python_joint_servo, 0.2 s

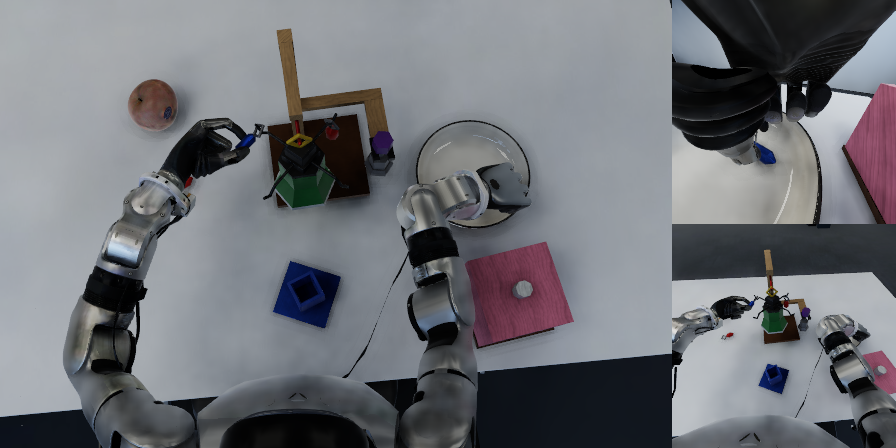R joints -47 -19 26 51 -48 80 23, 368 -281 37, 9 0 -100, -32 95 -3, 27, tips -12 -77 136, -12 -116 135, 0 -77 86, 15 -79 83, 27 -83 74. L joints -30 38 -22 8 -40 32 -10, 394 83 171, 14 -99 -7, 94 15 -30, 12, tips 2 82 130, -1 109 129, 6 81 80, 21 84 75, 35 84 71. Camera 69 -38 956, 26 0 -97, -1 -100 0
right.servo_j([-0.823, -0.328, 0.459, 0.889, -0.830, 1.394, 0.404])
right.gripper.move(0.027)
right.move_thumb(-0.012, -0.077, 0.136)
right.move_index(-0.012, -0.116, 0.135)
right.move_middle(0.000, -0.077, 0.086)
right.move_ring(0.015, -0.079, 0.083)
right.move_little(0.027, -0.083, 0.074)
left.servo_j([-0.530, 0.668, -0.381, 0.135, -0.706, 0.553, -0.173])
left.gripper.move(0.012)
left.move_thumb(0.002, 0.082, 0.130)
left.move_index(-0.001, 0.109, 0.129)
left.move_middle(0.006, 0.081, 0.080)
left.move_ring(0.021, 0.084, 0.075)
left.move_little(0.035, 0.084, 0.071)

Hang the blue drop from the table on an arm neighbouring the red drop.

right.gripper.move(0.031)
right.move_thumb(-0.012, -0.078, 0.136)
right.move_index(-0.012, -0.115, 0.134)
left.servo_j([-0.524, 0.670, -0.384, 0.126, -0.704, 0.561, -0.162])
left.gripper.move(0.002)
left.move_middle(0.006, 0.081, 0.079)
left.move_ring(0.021, 0.083, 0.075)
